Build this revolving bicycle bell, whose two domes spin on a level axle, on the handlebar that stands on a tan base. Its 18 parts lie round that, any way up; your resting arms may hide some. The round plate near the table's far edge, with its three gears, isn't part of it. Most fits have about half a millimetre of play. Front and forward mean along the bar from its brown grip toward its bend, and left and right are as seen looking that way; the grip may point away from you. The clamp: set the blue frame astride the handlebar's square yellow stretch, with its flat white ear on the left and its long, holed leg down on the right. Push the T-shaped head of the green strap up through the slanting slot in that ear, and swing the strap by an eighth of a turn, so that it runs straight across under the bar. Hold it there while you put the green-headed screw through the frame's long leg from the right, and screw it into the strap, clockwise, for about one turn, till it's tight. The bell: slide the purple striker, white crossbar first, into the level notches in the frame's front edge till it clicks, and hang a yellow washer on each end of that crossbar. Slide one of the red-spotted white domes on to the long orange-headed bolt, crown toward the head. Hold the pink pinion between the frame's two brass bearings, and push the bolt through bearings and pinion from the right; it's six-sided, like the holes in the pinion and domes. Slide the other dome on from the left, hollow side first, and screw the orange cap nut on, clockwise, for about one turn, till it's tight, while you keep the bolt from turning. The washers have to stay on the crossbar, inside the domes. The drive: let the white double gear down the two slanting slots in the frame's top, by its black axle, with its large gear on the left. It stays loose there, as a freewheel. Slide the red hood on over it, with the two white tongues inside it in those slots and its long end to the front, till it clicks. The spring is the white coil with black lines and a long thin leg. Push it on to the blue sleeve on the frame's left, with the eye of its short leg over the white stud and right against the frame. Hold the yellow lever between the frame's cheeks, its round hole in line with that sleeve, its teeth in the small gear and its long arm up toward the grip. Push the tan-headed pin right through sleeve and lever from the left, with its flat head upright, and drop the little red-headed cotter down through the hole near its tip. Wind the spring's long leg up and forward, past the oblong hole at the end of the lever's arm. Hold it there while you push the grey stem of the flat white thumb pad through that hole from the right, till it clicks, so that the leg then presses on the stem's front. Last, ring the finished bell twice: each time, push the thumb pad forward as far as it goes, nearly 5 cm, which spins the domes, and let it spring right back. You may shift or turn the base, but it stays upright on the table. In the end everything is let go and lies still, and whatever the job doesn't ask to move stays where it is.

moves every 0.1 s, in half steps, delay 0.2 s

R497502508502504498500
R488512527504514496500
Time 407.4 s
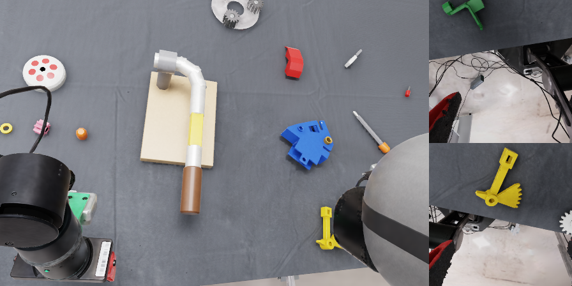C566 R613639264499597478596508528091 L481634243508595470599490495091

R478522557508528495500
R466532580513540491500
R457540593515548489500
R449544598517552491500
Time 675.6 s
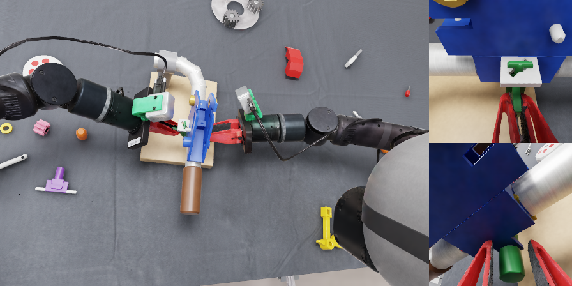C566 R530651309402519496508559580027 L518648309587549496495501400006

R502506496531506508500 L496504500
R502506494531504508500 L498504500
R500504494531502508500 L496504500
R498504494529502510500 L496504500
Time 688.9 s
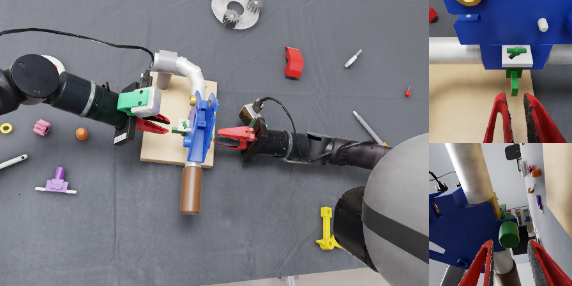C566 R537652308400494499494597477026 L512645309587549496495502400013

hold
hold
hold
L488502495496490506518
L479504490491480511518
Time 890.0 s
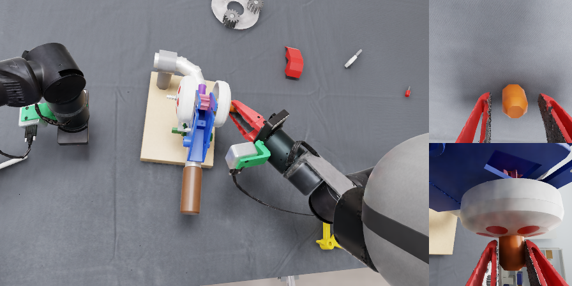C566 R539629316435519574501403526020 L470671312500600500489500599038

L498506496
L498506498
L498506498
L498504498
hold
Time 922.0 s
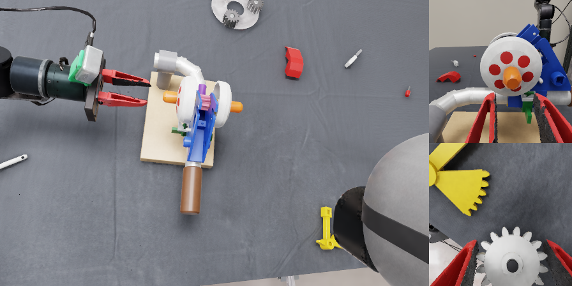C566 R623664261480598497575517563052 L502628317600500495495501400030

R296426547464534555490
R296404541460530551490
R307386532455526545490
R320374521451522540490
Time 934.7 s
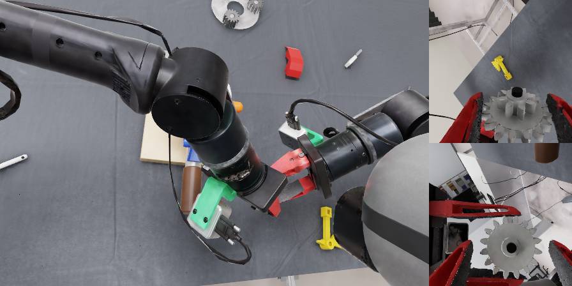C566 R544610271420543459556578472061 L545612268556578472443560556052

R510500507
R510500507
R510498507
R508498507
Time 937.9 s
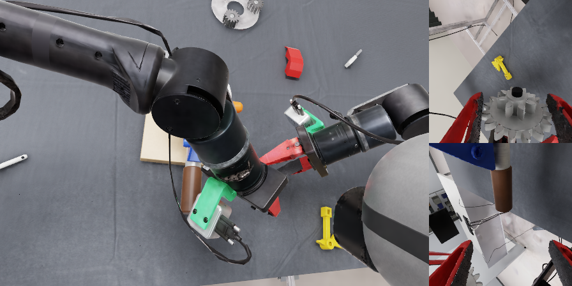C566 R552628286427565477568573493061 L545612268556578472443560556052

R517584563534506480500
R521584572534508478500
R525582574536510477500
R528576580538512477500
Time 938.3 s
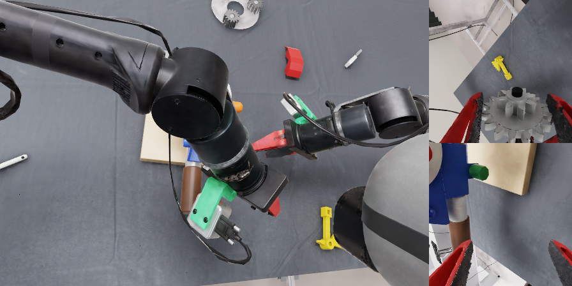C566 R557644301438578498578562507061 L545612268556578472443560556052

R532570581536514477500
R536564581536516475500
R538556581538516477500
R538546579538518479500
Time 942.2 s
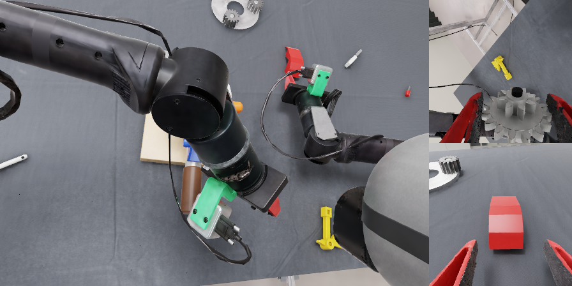C566 R595665360509537592600500490053 L545612268556578472443560556052

R499510510
R497508510
R497506510
R497504510
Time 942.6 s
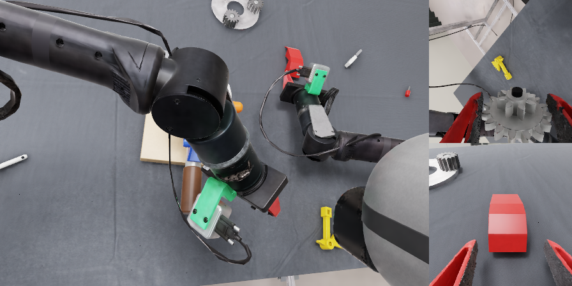C566 R595667362509537592600500491053 L545612268556578472443560556052

R497504508
R497504508
R497504508
R499502508
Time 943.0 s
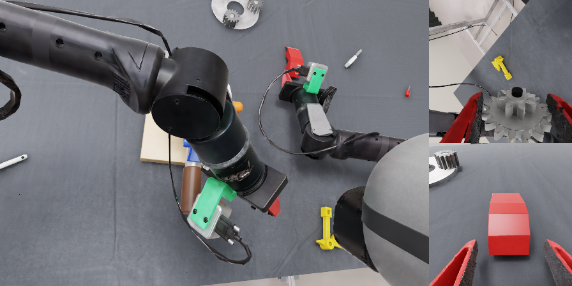C566 R595669363508538592600500491053 L545612268556578472443560556052

R499502508
R500502506
R500502506
R498502506
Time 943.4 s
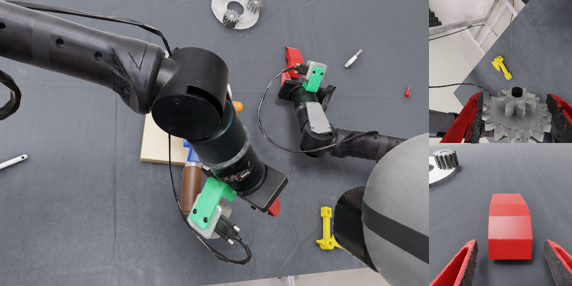C566 R595669365508538592600500491053 L545612268556578472443560556052

R500502506
R498500506
R500502506
R500502506
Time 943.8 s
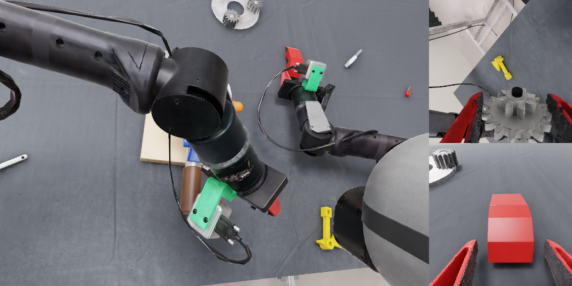C566 R595670365508538592600500491053 L545612268556578472443560556052

R500502506
R498500506
R497500508
R498500506
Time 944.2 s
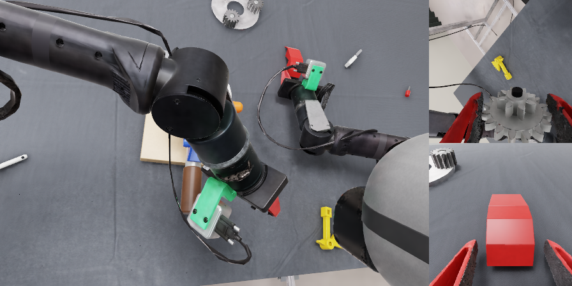C566 R595670366508538592600500491053 L545612268556578472443560556052

hold
hold
hold
hold
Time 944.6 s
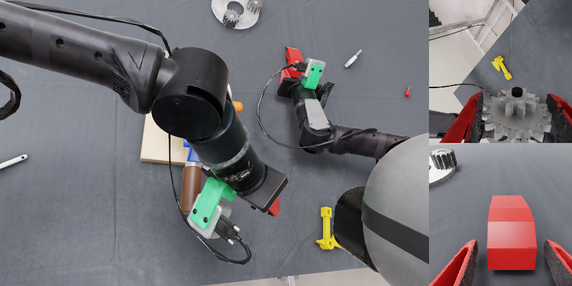C566 R595670367508538592600500491053 L545612268556578472443560556052

hold
hold
R500500500500500500460
R500500500500500500460
R500500500500500500461
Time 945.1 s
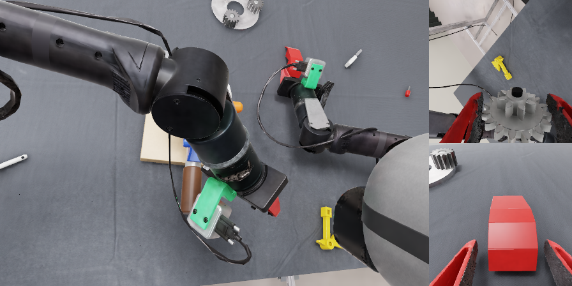C566 R595670367508538592600500491039 L545612268556578472443560556052

R500500500500500500465
R500500500500500500465
R500500500500500500465
hold
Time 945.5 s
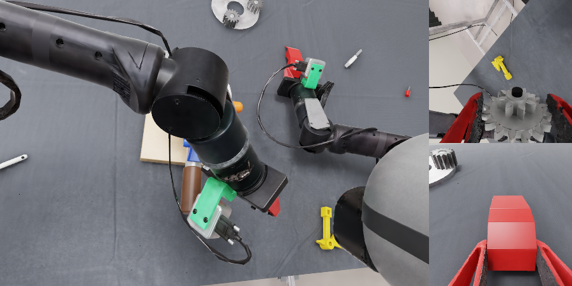C566 R595670367508538592600500491036 L545612268556578472443560556052

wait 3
L495498508498484504490
L489498517495468510490
L486498521495466510490
L484498523495466508490
L484498521495466508490
L484498521495466510490
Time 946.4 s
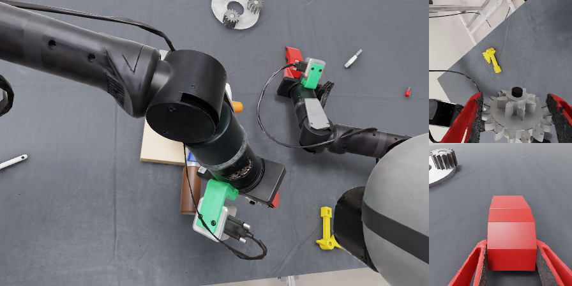C566 R595670367508538592600500491036 L544612272556580480428559536052

L486496521495466510490
L488496521497466510490
L486498521497468510490
L488498521495468510490
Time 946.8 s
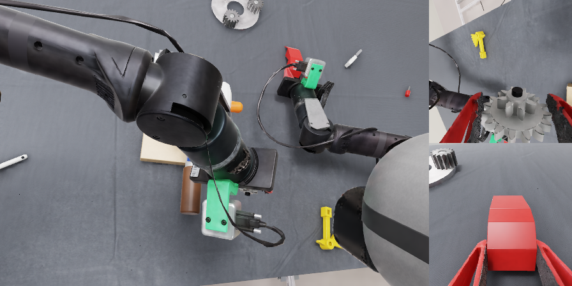C566 R595670367508538592600500491036 L541612275554584490417555513052

L489498519495466508490
L491496519497468508490
L489496519495468510490
L488496521495466510490
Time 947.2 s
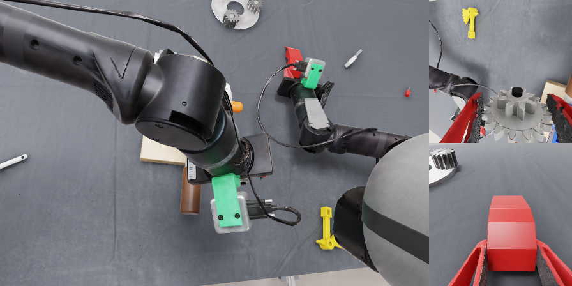C566 R595670367508538592600500491036 L539612279550587498414549488052

L490496523495466510490
L490498523495466510490
L490496523495468510490
L490496523495468510490
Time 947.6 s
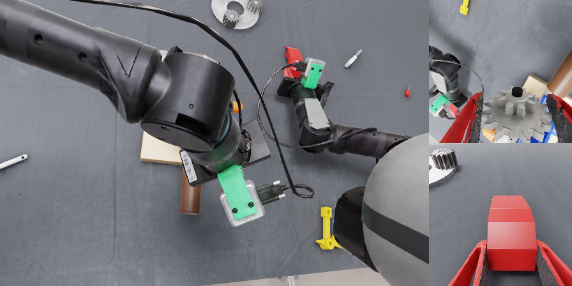C566 R595670367508538592600500491036 L536612283542590505417541463052

L490496521495466510490
L491498519495466510490
L491496519495466510490
L491496519493466510490
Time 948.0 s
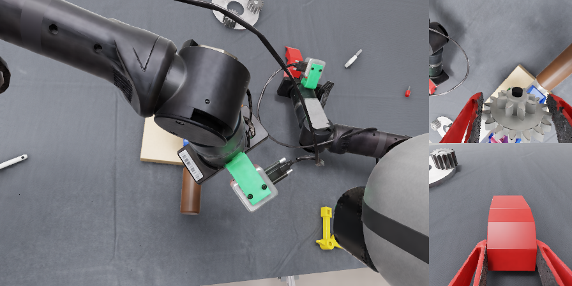C566 R595670367508538592600500491036 L533612287534593510427533441052

L489496519493466510490
L489498517493466512490
L489498517493466512490
L491496517493466510490
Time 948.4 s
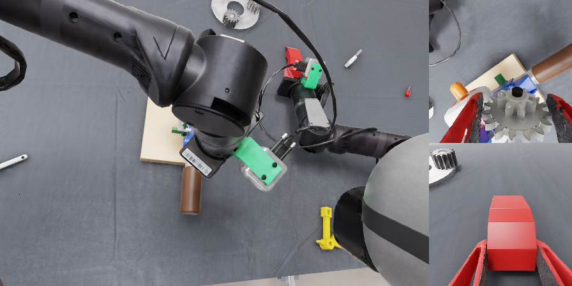C566 R595670367508538592600500491036 L531612290525596512443525422052

L491496519493466510490
L491496517493468510490
L495498512496482506490
L495498510496482506490
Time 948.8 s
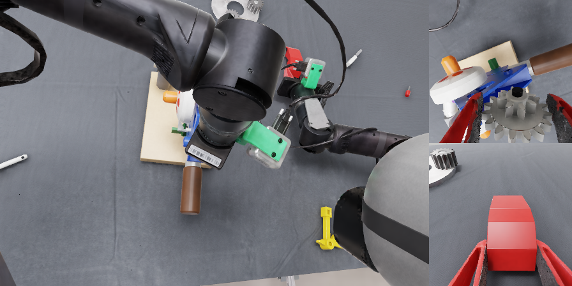C566 R595670367508538592600500491036 L528612294515598512463517409052

L491500511493476508490
L493500510495478508490
L493500510496480506490
L495502508494482506490
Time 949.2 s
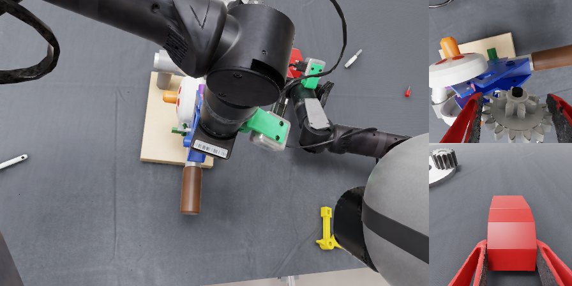C566 R595670367508538592600500491036 L527613296509599511476513404052

L495504508494480506490
L498502506496484506490
L498504504496492504490
L498504504498494502490
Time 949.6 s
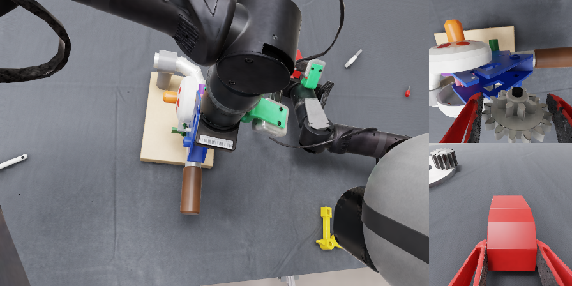C566 R595670367508538592600500491036 L526613298505600509488509401052

L498506504
L500504506
L500504506500496502490
L500504506
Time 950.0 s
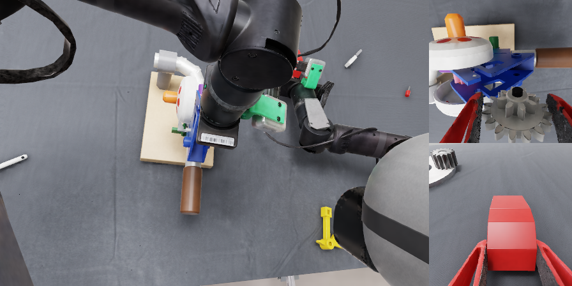C566 R595670367508538592600500491036 L526614299504600508491508401052

L500504504
L500504506500498502490
L499502508
L499502508500496500490
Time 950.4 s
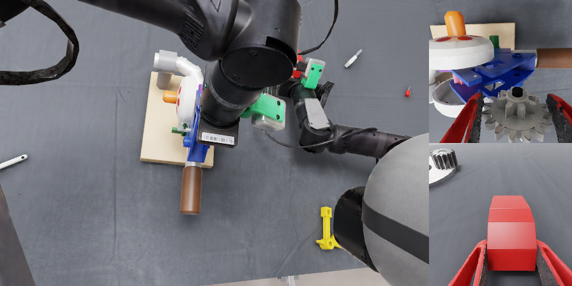C566 R595670367508538592600500491036 L525614299503600507492507401052

L500502506
L500504506
L499504508500496502490
L499504508
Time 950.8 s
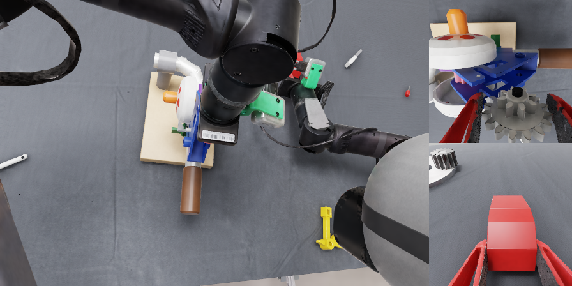C566 R595670367508538592600500491036 L526615300503600506493507400052

L499502508
L500502504
L500500504
hold
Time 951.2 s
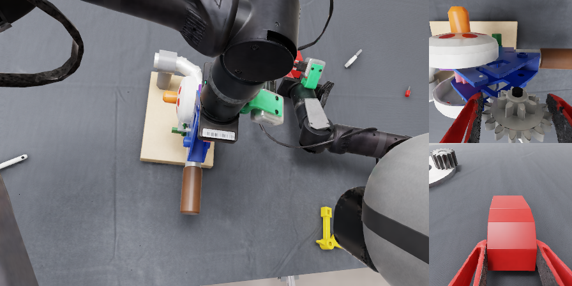C566 R595670367508538592600500491036 L525615301502600506495506400052

L500500504
hold
hold
hold
hold
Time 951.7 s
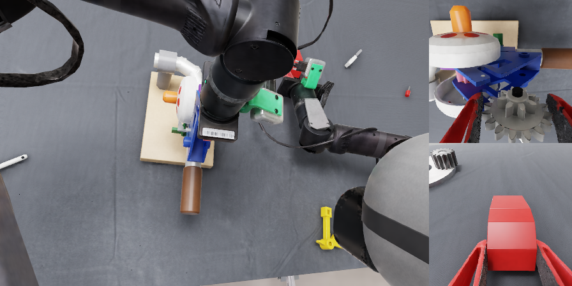C566 R595670367508538592600500491036 L525615301502600507495507400052

L500502502
L502504504
L502504504
L502502504500500502490
L502502504
L504502502500502502490
L502504502
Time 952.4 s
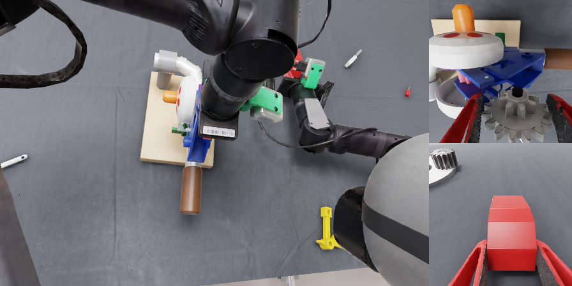C566 R595670367508538592600500491036 L526616302501600507496507400052

L502504504
L500504504
L500504504
L500504504
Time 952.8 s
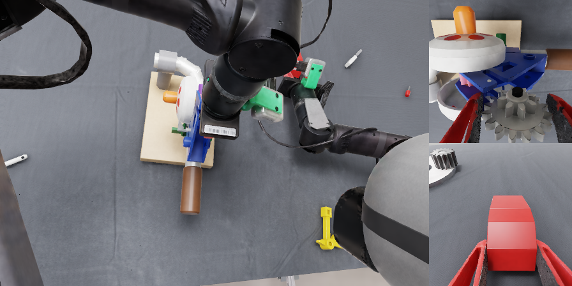C566 R595670367508538592600500491036 L526616303500600507495507400052

L500504504
L500502502
hold
hold
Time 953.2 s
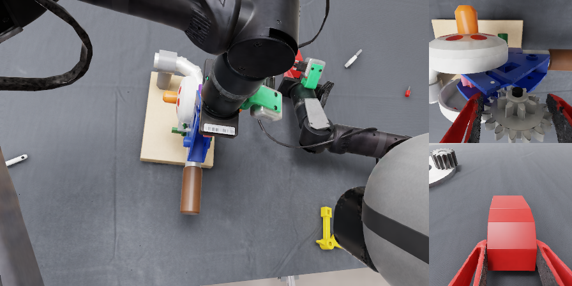C566 R595670367508538592600500491036 L526617303500600506495506400052

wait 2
L500504504
L500504506
L502506504
L502504504
L500504502
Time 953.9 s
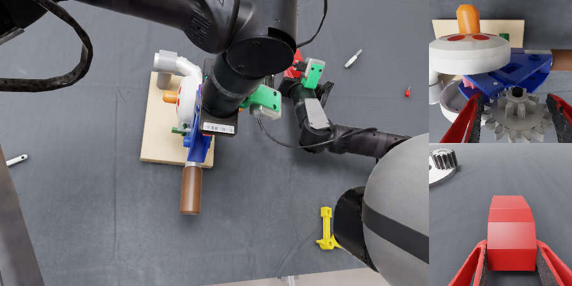C566 R595670367508538592600500491036 L526618304500600507495507400052

L500504504
L500504504
L500504504
L500504502
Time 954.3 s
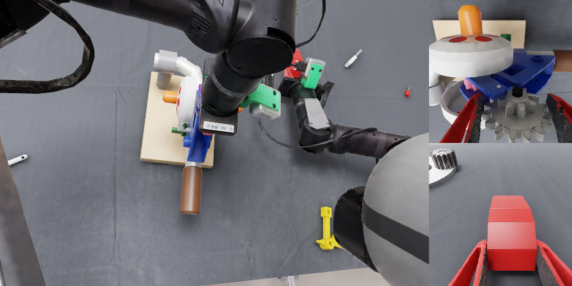C566 R595670367508538592600500491036 L526619305500600507495507400052

hold
L500502502
L500502504
L500504504
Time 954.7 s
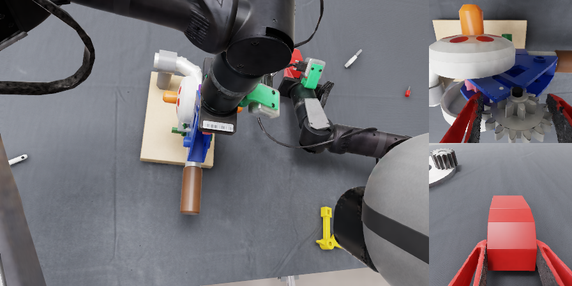C566 R595670367508538592600500491036 L526619305500600507495507400052

L502504502
L500504504
hold
hold
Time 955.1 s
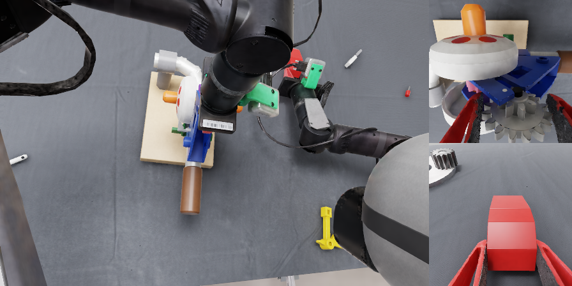C566 R595670367508538592600500491036 L526620306500600506495506400052

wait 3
L500502502
L500504504
L500504504
L502504504
L502504504
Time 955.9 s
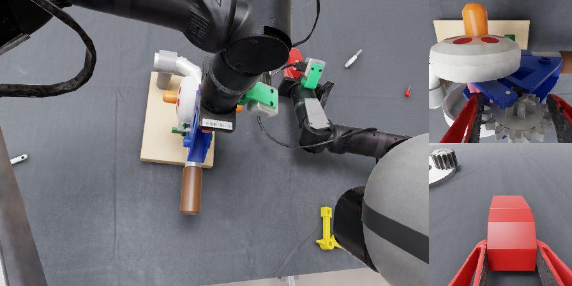C566 R595670367508538592600500491036 L526620307500600507495507400052

L502504504
L502504502502500502490
L502504502
L502504502
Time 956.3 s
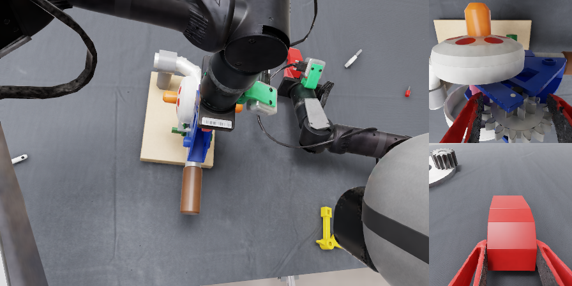C566 R595670367508538592600500491036 L526621307500600507495507400052

L502504502
L502504504
L502504504
hold
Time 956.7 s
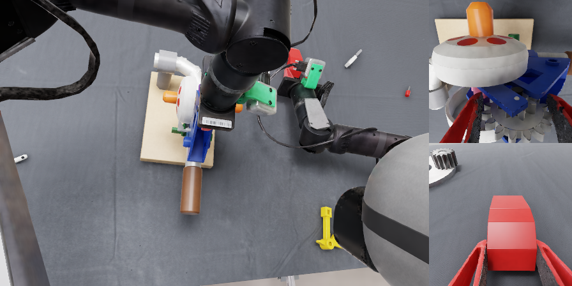C566 R595670367508538592600500491036 L526622308499600507495507400052

hold
hold
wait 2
L500500498500500500514
L500500498500500498511
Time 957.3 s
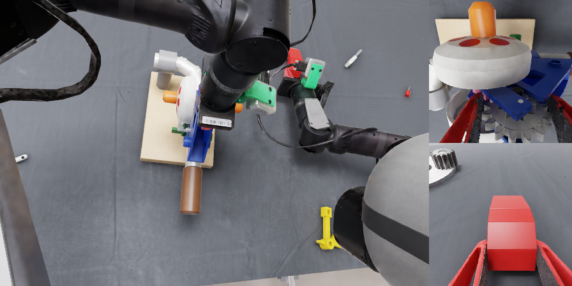C566 R595670367508538592600500491036 L526622308499600507495507400052

L500500498500500498508
hold
L500488498
L500476498
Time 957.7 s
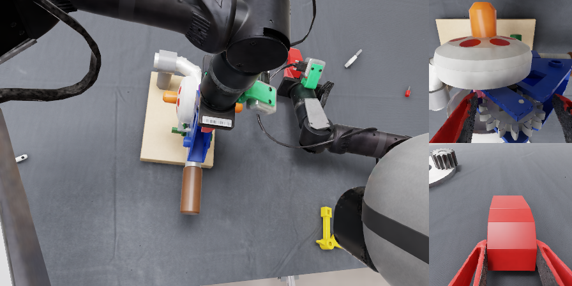C566 R595670367508538592600500491036 L526622308499600508495507400061

L500476498
L500476496
L501474492
L502480494
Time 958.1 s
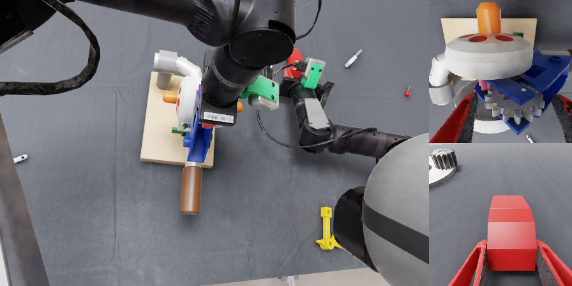C566 R595670367508538592600500491036 L526619309499600508495508400061

L502478496
L500474494
L500478498
L500490498
